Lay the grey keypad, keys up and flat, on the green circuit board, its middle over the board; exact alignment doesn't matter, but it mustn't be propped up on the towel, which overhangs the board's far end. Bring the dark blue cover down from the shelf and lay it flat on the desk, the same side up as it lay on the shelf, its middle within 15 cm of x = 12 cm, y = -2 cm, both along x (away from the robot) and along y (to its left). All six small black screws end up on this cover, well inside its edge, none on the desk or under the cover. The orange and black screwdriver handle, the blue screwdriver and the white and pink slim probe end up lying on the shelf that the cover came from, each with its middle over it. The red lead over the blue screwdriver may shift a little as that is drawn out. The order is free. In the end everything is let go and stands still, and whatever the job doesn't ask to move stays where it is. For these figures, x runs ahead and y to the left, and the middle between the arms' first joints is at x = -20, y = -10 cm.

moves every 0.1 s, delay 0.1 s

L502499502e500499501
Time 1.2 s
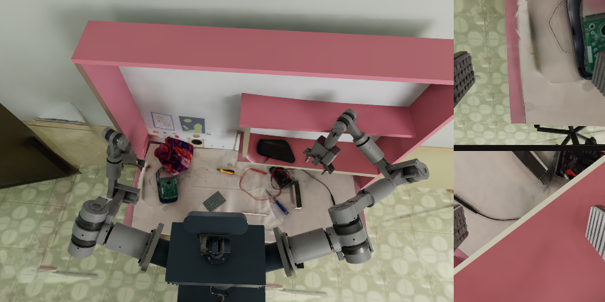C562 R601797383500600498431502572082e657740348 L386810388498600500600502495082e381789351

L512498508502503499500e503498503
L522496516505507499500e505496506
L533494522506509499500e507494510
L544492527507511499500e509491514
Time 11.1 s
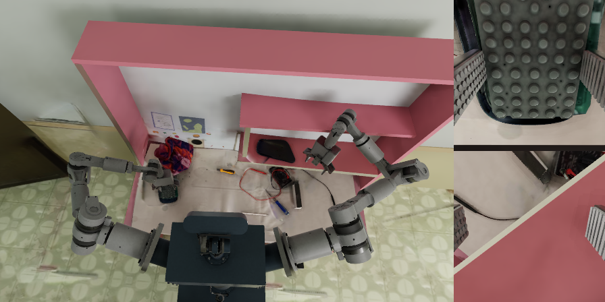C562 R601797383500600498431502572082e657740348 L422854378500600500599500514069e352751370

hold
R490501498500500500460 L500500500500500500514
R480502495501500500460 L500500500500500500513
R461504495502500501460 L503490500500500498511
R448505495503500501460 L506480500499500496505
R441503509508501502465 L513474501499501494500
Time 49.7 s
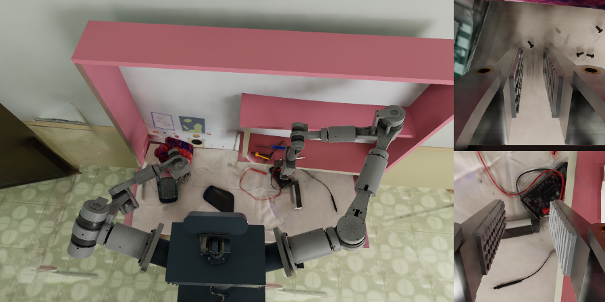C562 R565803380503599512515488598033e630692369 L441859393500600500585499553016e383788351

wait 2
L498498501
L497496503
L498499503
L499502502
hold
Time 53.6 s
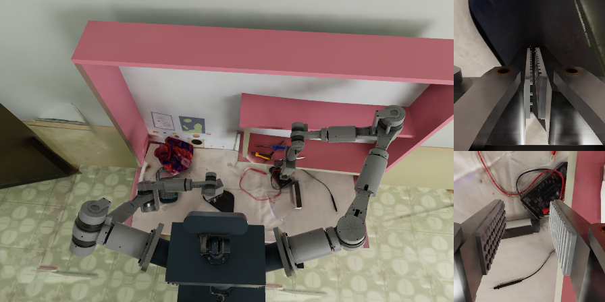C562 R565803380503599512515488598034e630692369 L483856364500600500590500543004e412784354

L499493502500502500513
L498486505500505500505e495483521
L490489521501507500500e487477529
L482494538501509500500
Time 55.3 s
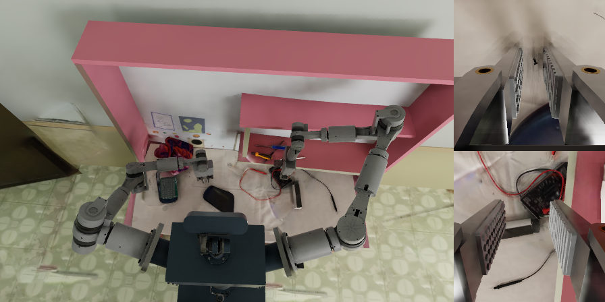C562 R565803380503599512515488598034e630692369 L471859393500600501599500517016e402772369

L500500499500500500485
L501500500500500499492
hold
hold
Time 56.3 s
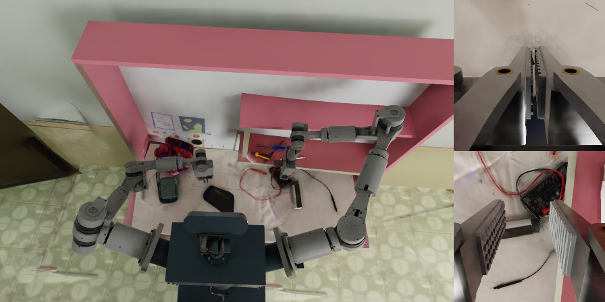C562 R565803380503599512515488598034e630692369 L472853389500600501599500514002e403771369

L528493457500513500499
L533498448500516500499
L531501451500515499499e524498498
L525502459500513500499e522494500
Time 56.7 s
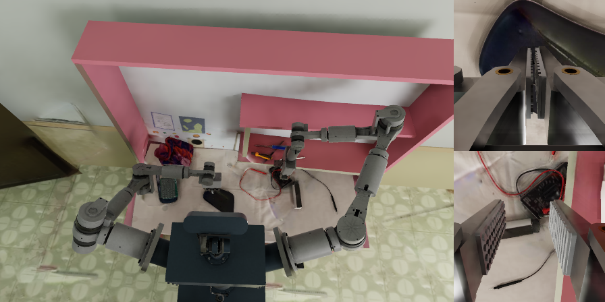C562 R565803380503599512515488598034e630692369 L483852371500600500600500497002e410772367

L513508478500508501499
L507515490
L501510497
L501503498
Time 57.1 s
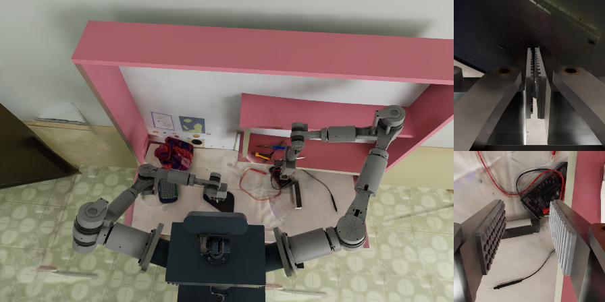C562 R565803380503599512515488598034e630692369 L488856362499600500599501488002e415771366

hold
Le499496503
Le498496504
hold
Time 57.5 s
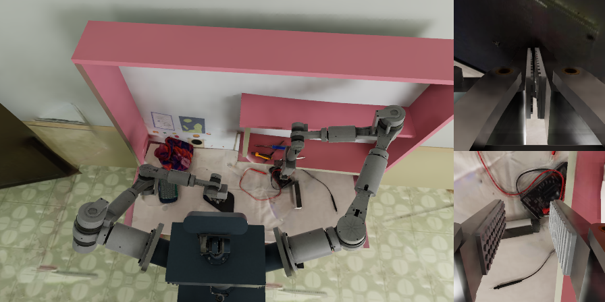C562 R565803380503599512515488598034e630692369 L488856362500600500599500487002e416771366

hold
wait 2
L500500500500500500515
L500499500500500500515
L498492504500503500514
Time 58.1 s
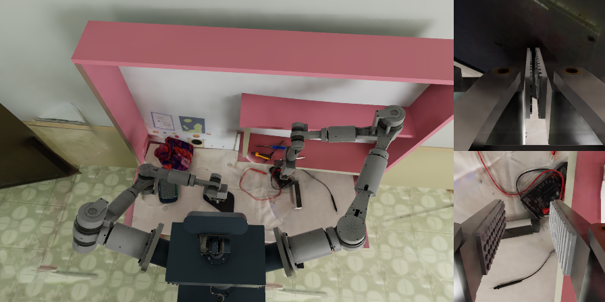C562 R565803380503599512515488598034e630692369 L488856362500600500599500487012e415770368

L497486507500506499505
L491489525500507499500e490479518
L485495540500508500500e486476520
L479497556502509501500
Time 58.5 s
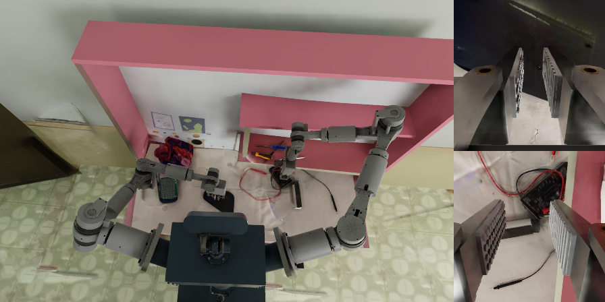C562 R565803380503599512515488598034e630692369 L485852372501600500597499476015e412765372

L477499560501510500500
L476499562500510500500
L476499561500510500500
L481501551501509500500
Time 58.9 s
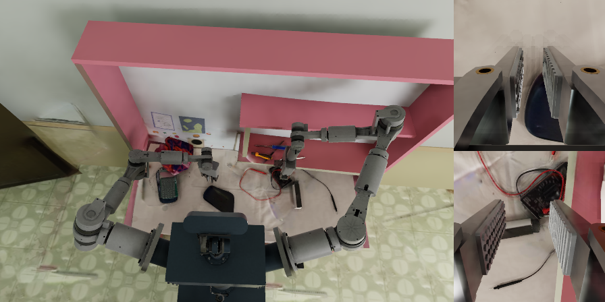C562 R565803380503599512515488598034e630692369 L476852397500600500591500459015e407758377

L484504541501507500500
L492513523500504500500
L496521510
L499517502
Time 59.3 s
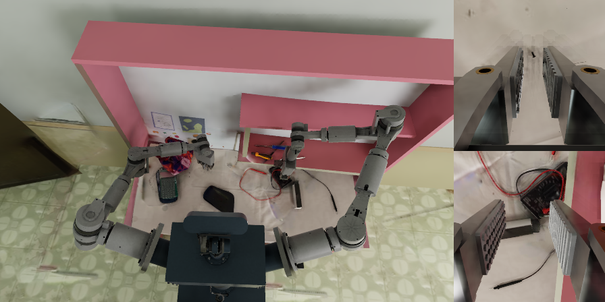C562 R565803380503599512515488598034e630692369 L472855409500600501589500454015e408756378

L499509500
L500504499
L500501500
hold
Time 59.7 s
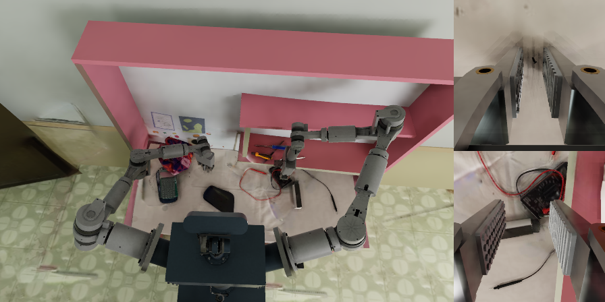C562 R565803380503599512515488598034e630692369 L472859409500600501589500454015e409758377

hold
L500500499500500500485
L500500499500500500485
L500500500500500500492
hold
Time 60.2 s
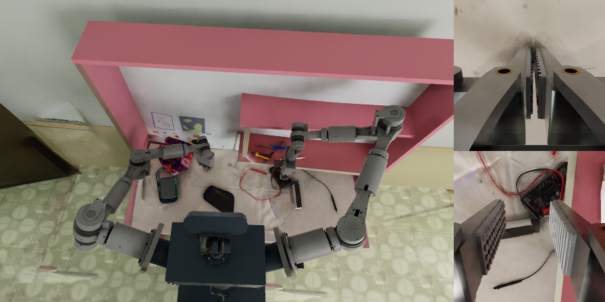C562 R565803380503599512515488598034e630692369 L472859409500600501589500454002e409758377

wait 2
L501491498
L502482496
L508481488500504500499
L513483481500508500499
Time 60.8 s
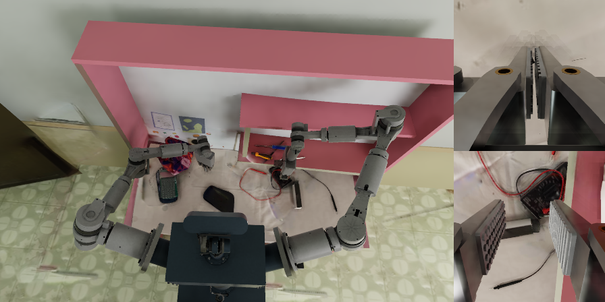C562 R565803380503599512515488598034e630692369 L473855407500600501588500453002e408757378

L521491467500514500499
L527497457500519500499
L531500451500521500499
L532500450500521500499
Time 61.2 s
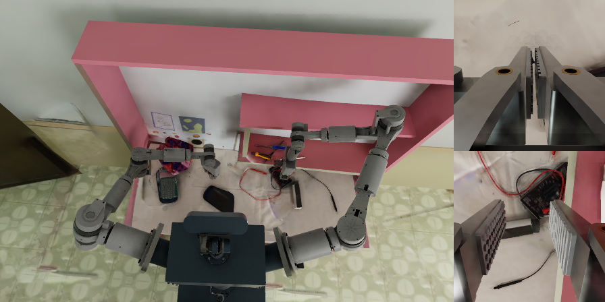C562 R565803380503599512515488598034e630692369 L482852392500600500576500435002e412756377

L532500449500522500499
L531500450500522500499
L525502460500518500499e525494496
L519504469500514500499e521492497
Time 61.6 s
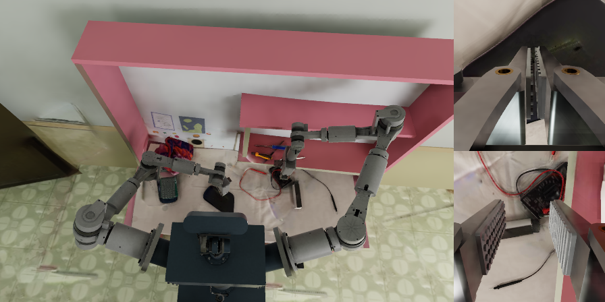C562 R565803380503599512515488598034e630692369 L494852370500600500552500414002e422757374

L510508484500507500499
L504513493
L501509498
L500503499
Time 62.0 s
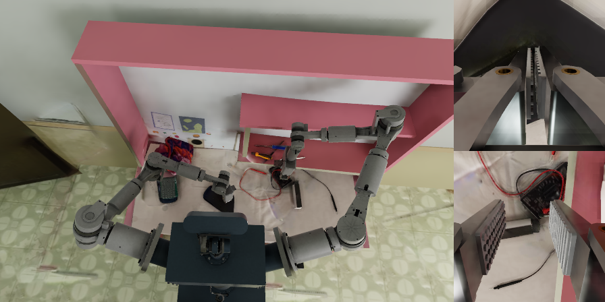C562 R565803380503599512515488598034e630692369 L498855364500600500544500410002e427757372

hold
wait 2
L500500500500501500515
L500500500500501500515
L498493502500504500514
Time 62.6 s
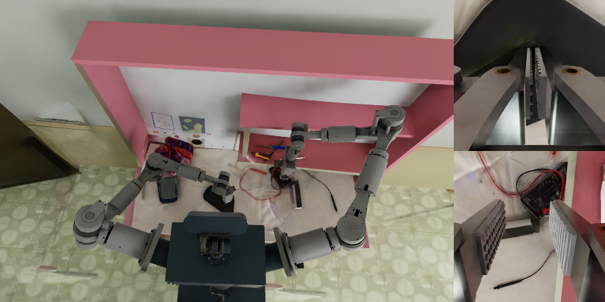C562 R565803380503599512515488598034e630692369 L498856364500600500543500410007e427757372

L496486503500509500505
L483488513501512500500
L471494522501513500500e473484517
L460498531500515500500e462483518
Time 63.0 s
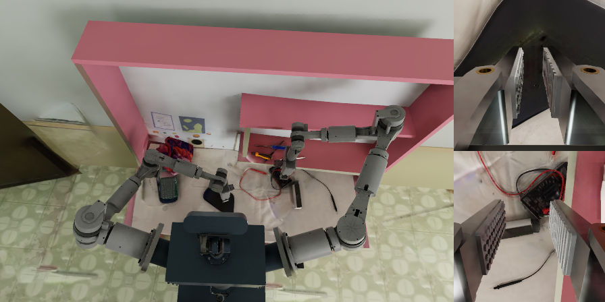C562 R565803380503599512515488598034e630692369 L493852367500600500530500404015e422753376

L453498536500518500500
L450498538500518500500
L450499536500518500500
L451499536500517501500
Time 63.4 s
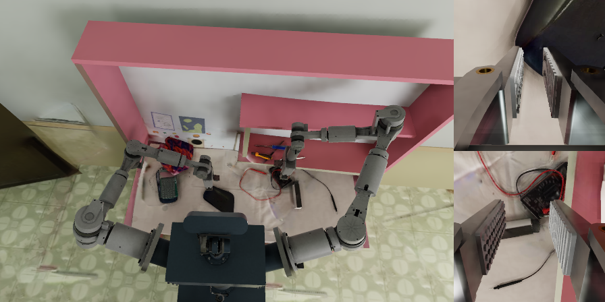C562 R565803380503599512515488598034e630692369 L475851383501600500502500400015e405748382

L452499535500517501500
L461503529501514500500
L468507522500511500500
L480513512500506500500
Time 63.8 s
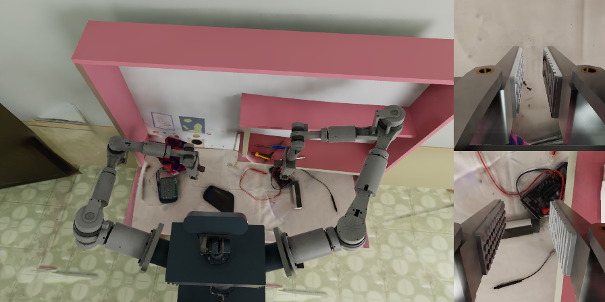C562 R565803380503599512515488598034e630692369 L457852396500600500478500402015e390744384

L489517506
L496511500
L499503499
L500500500
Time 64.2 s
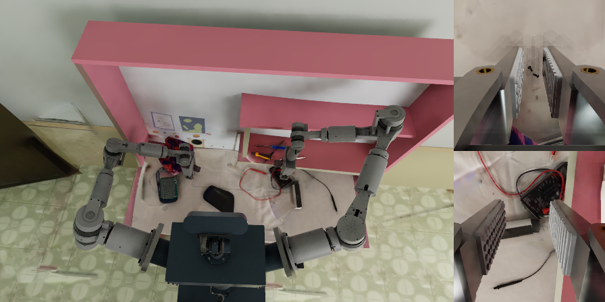C562 R565803380503599512515488598034e630692369 L453857398500600500476500403015e387746383

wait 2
L499504501
L498507503
L499507502
L499506501
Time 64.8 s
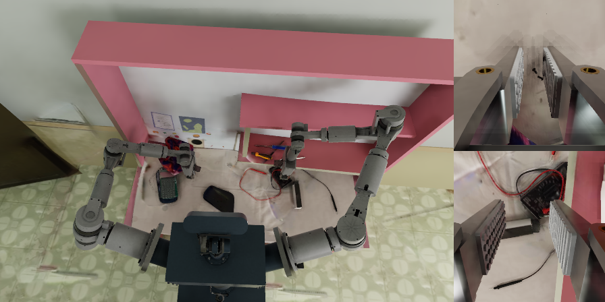C562 R565803380503599512515488598034e630692369 L453858399500600501475501403015e388747383

L500503500
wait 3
L499500500
L497501499
L498501500
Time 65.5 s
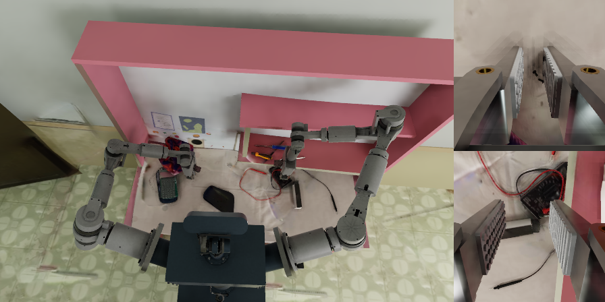C562 R565803380503599512515488598034e630692369 L453859399500600501475501403015e388747383

L499501500
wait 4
L498501500
L497501500
L498500500
hold
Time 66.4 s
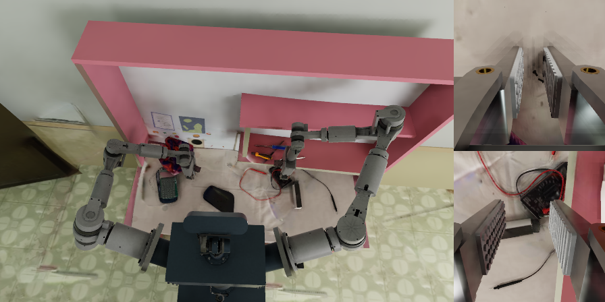C562 R565803380503599512515488598034e630692369 L453859399501600501475501403015e387747383

hold
hold
L500501499500500500485
L501501499500500500485
L500500500500501500492
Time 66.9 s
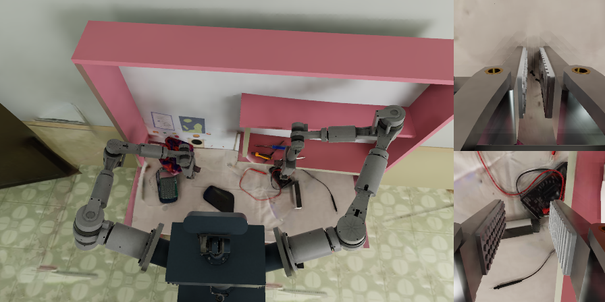C562 R565803380503599512515488598034e630692369 L453859399501600500475500403006e387747383

hold
hold
hold
L502490498
L504479496
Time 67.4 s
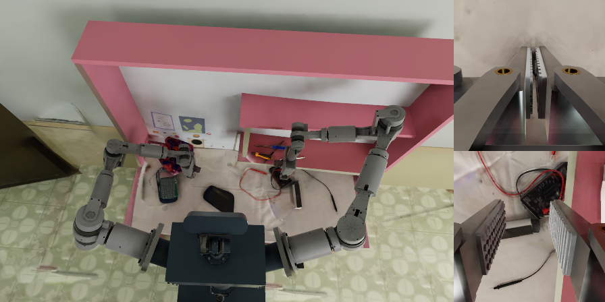C562 R565803380503599512515488598034e630692369 L452859399500600500475500403003e388747383

L515479489500504500498
L523485481500508500498
L536492467500513500498
L545497459500516500498
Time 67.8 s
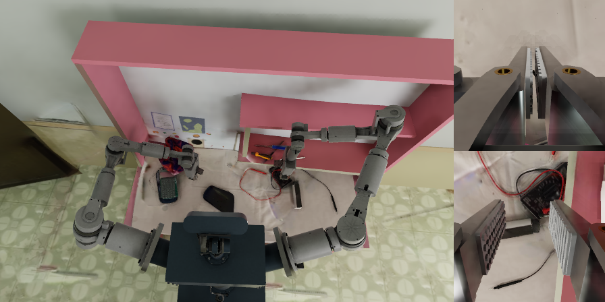C562 R565803380503599512515488598034e630692369 L459852392500600500467500406003e392744384

L549500454500518500498
L549500454500519500498
L550500454500519499498
L550499455500518500498
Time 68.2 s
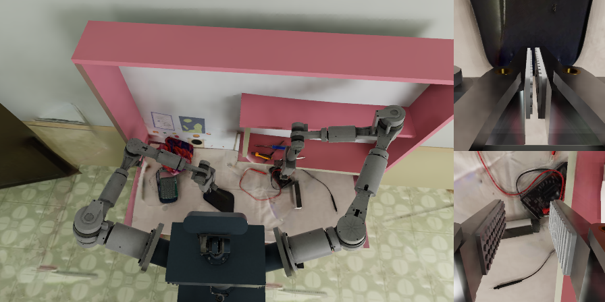C562 R565803380503599512515488598034e630692369 L479852372500600500443500418003e410746382

L542500461500516500498
L535502468500513500498
L519509481500507500498
L509514491
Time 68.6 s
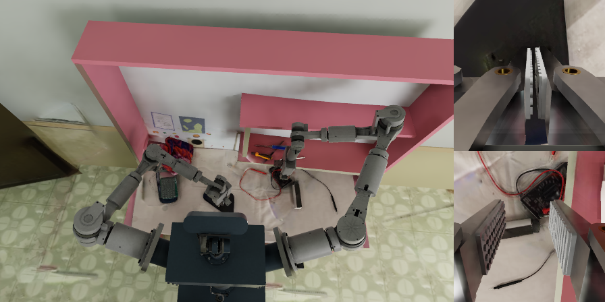C562 R565803380503599512515488598034e630692369 L494853357500600500427500431003e427748377

L502510498
L501503499
hold
hold
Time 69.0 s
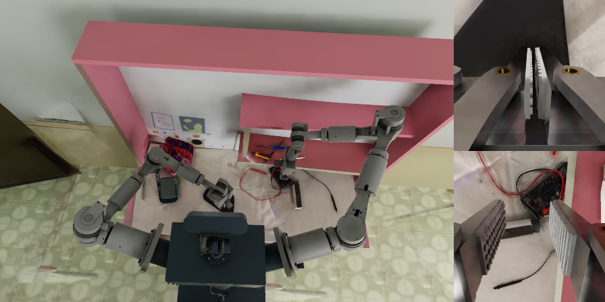C562 R565803380503599512515488598034e630692369 L495856356500600500427500432003e429749375

L500499500500500500515
L500499499500500500515
L497492502500505500514
L494485505500510500505
L480489517500512500500
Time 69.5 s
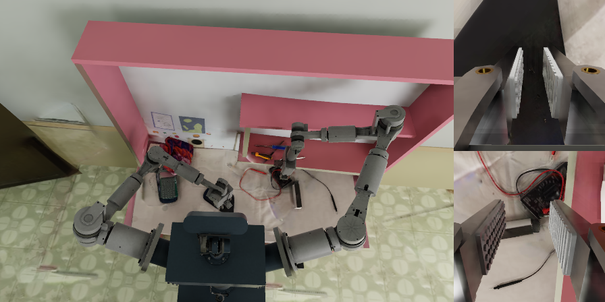C562 R565803380503599512515488598034e630692369 L495854356500600500423500436016e427748376

L466495527500513500500
L455497536500515500500
L450498539500517500500
L447499541501516500500
